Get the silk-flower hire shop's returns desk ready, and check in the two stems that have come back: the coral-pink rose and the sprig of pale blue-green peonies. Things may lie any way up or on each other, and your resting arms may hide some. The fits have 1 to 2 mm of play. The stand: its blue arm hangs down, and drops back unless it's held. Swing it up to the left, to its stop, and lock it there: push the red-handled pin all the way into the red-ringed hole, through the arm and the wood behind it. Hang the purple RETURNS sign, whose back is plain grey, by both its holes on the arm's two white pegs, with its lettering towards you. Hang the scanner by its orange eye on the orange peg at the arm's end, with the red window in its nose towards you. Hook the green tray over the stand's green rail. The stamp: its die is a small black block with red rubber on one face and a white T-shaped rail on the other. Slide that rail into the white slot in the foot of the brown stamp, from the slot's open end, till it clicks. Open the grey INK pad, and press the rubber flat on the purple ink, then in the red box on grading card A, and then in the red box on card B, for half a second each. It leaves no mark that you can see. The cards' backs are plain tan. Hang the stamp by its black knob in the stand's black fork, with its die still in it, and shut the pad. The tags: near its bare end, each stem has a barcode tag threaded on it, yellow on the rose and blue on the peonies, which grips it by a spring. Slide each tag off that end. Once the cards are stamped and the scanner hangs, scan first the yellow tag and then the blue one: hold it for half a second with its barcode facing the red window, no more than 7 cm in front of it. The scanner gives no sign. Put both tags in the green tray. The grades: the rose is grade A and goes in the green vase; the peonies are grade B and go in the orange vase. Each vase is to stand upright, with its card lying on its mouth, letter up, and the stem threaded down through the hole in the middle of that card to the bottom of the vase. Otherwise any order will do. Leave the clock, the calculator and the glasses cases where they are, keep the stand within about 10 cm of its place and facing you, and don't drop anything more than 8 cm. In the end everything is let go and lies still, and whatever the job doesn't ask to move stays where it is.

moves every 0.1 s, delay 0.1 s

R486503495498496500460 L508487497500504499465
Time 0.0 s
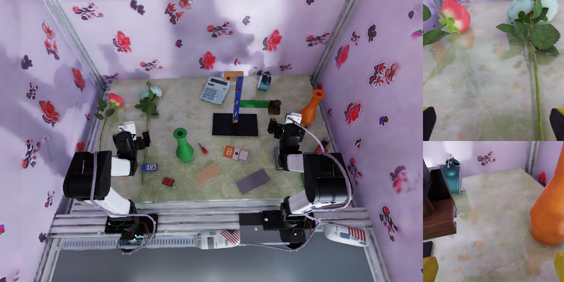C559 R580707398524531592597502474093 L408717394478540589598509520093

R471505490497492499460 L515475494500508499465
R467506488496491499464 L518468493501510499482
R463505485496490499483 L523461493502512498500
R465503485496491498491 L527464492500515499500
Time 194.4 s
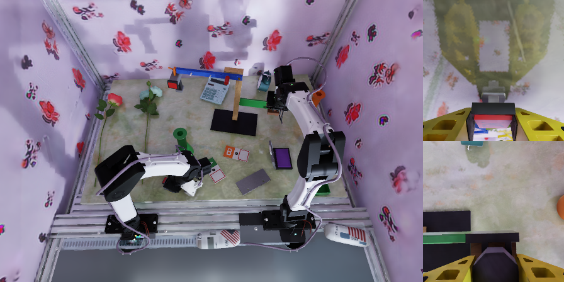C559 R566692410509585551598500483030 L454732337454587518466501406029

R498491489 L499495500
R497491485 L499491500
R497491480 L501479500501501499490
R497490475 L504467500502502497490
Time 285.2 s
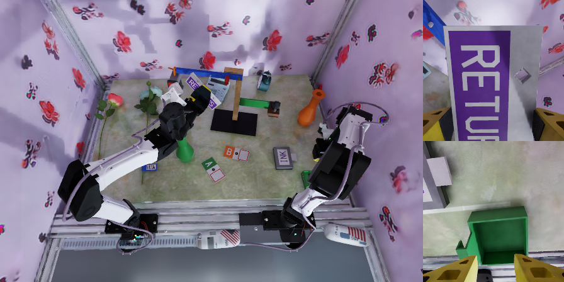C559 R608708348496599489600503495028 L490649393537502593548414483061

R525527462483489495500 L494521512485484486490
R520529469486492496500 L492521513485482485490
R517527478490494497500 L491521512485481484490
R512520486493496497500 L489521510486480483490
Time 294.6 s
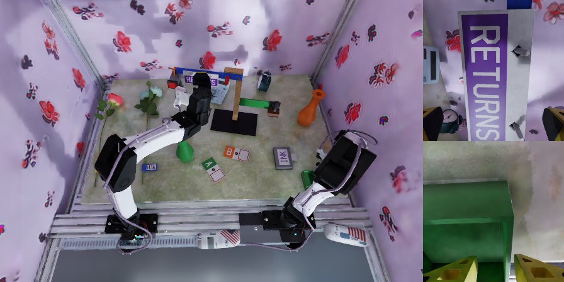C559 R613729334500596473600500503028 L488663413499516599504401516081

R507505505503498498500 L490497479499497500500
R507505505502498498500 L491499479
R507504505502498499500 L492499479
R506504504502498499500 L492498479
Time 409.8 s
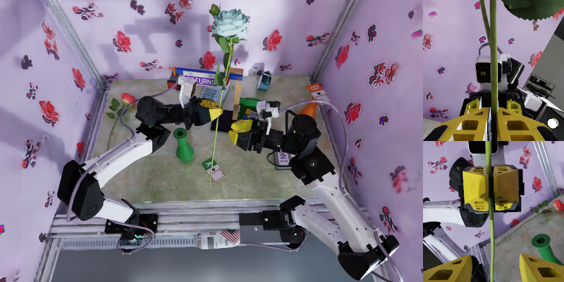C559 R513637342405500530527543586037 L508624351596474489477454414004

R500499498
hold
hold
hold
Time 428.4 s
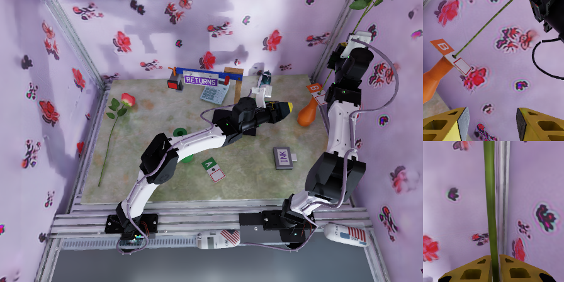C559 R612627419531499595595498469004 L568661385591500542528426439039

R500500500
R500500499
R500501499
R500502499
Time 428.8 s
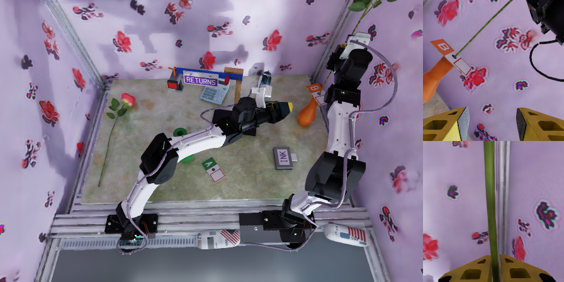C559 R612629419531500595595498469004 L568661385591500542528426439039

R500502499
R500502499
R500502499
R499499498
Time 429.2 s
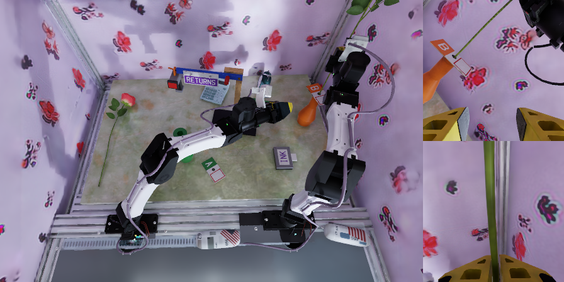C559 R612632420531500595595498469004 L568661385591500542528426439039

R499497498
R499494498
R499492497
R499492497
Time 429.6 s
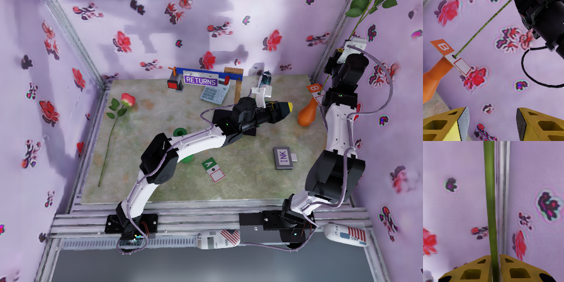C559 R612633420531500595595498469004 L568661385591500542528426439039

R499493497
R499494498
R499495498
R499497499
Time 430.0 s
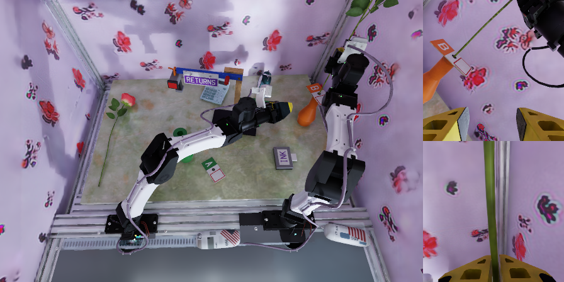C559 R612631419531498595595498469004 L568661385591500542528426439039

hold
hold
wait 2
R500504500 L494495498
R500507500 L488490495500500501500
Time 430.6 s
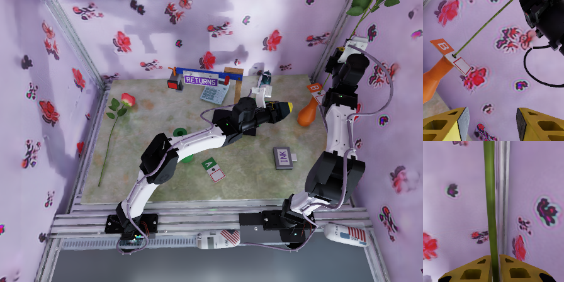C559 R612631419531497595595498469004 L568661385591500542528426439039

R500512501 L477481491501499502500
R500514501 L466473486501499504500
R501513500 L460461482503498503500
R501512500 L456450480505498501500
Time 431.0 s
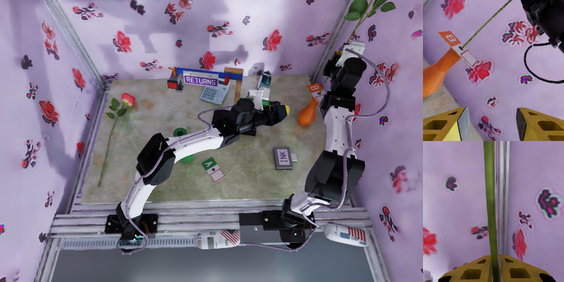C559 R612637419531499595595498469004 L563661382591505542532426441039

R500511500 L453453480506498502500
R500512500 L452465481504498504500
R500507500 L462479487503498505500
R500508499 L461485488503497506491
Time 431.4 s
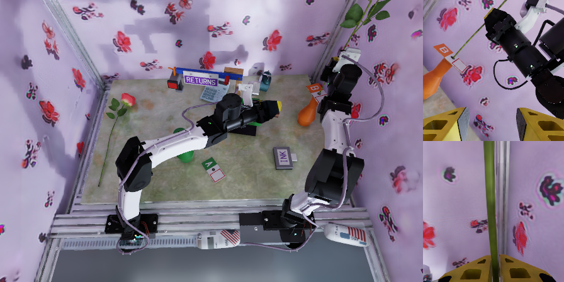C559 R612642419531500595595498469004 L552647376590503543532429437039

R500510500 L458488488503496507491
R500516500 L450488486503495508494
R500512500 L459485490503496505500
R501511501 L456483495504494505500
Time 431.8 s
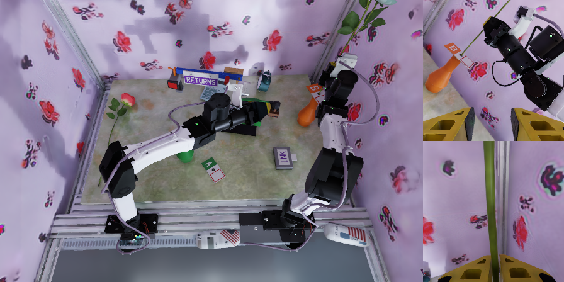C559 R612648419531499595595498469004 L542644373589507545537432437030

R501512501 L453489498504493507500
R501518502 L446497500504491510500
R500516502 L457497499504493508500
R501517503 L456495498504493508500
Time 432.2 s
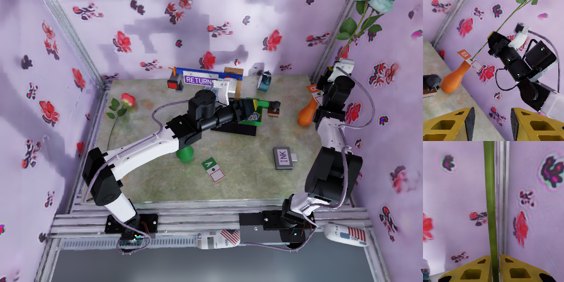C559 R612651418531498595595498469004 L530640373586510550545436437030

R501519504 L454499498504492509500
R502525505 L446502499504491511500
R502523506 L455500498504492508500
R502525507 L455500495504492508500
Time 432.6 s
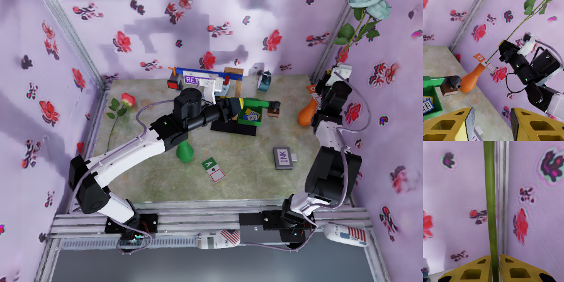C559 R612654417531495595595498469004 L518638374581514556553442438030

R502529508 L453505494504492510500
R502534508497499501497 L446509494503491512500
R502531508496499502497 L455506495503492509500
R502529508496499501497 L455507494503493510500
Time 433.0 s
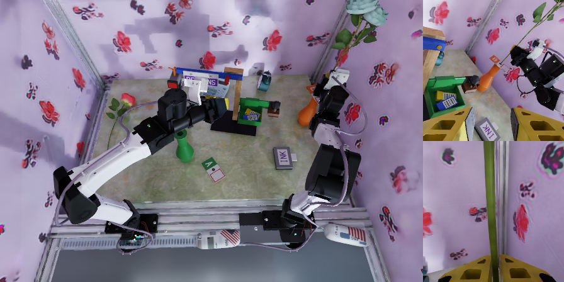C559 R612659417531495595595498469004 L506638373576517562561448440030

R501528508497499501497 L454512493502492511500
R501532508497499501497 L447517495502491513500
R501534508496499501497 L447520499501490514500
R501530507497499501497 L449522505501489516500
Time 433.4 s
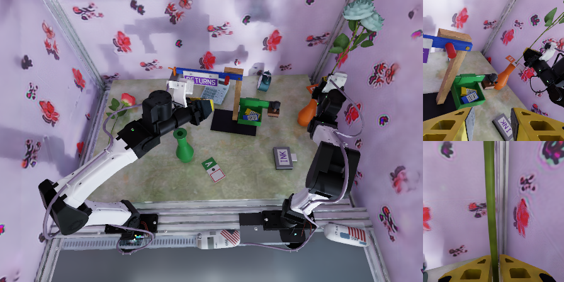C559 R612664417531496595595498469004 L493639373570522568569455444030

R501525507 L453526509500489516500
R501522507 L456532512498489517500
R501521507497499501497 L456533514497489517500
R500522506496499501497 L456531515496489517500
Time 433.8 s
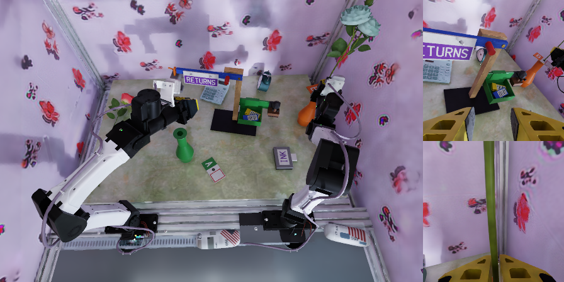C559 R612666418531494595595498469004 L481645379558531575581465453030

R500521506496499501497 L467524508497492513500
R501522506496499501497 L467525507496493513500
R501522507496499501497 L465526508496492514500
R501522507496499502497 L458530512494490515500
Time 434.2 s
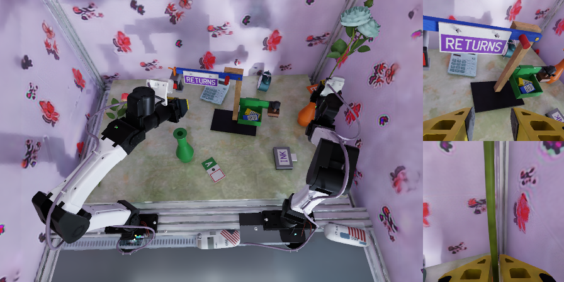C559 R612666417531494595595498469004 L471650383547539579588473461030

R501522507495499502497 L466526509495492513500
R501521507495499502497 L466527507494493513500
R501521507495499502497 L463526505493493514500
R501521507495499502497 L456527506493491515500
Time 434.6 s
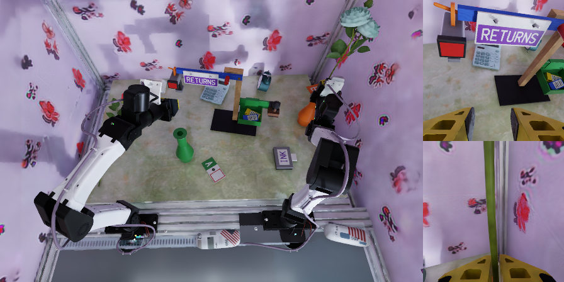C559 R612667418531494595595498469004 L461656387536548580593481470030

R500518506496499501497 L465523503494493512500
R500510503 L465521501493494512500
R499503501 L462522500492494513500
L455524500491492514500
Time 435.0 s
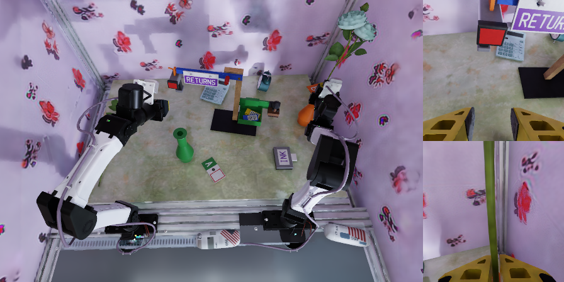C559 R612672419531498595595498469004 L450663390524556579597489478030

L464518498493494512500
L465516495493494511500
L462516493492494511500
L455519493490493512500
